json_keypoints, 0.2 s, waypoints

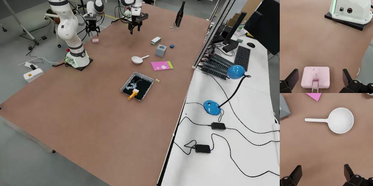R 355 -136 237, 0 -1 -100, -33 -94 1, 87. L -134 -175 58, 44 -65 -62, -82 -57 3, 87. Camera 853 -1153 867, -20 54 -82, 90 44 7
{"right": {"points": [354.7, -134.8, 357.3, 372.2, -85.3, 236.9, 336.9, -186.1, 237.7]}, "left": {"points": [-186.2, -96.9, 132.8, -177.5, -205.6, 59.6, -90.3, -144.4, 56.8]}}

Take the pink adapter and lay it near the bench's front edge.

{"right": {"points": [354.5, -135.0, 357.2, 372.2, -85.2, 236.9, 336.8, -186.3, 237.6]}, "left": {"points": [-188.5, -77.3, 181.3, -177.9, -182.7, 103.7, -91.2, -120.3, 104.3]}}
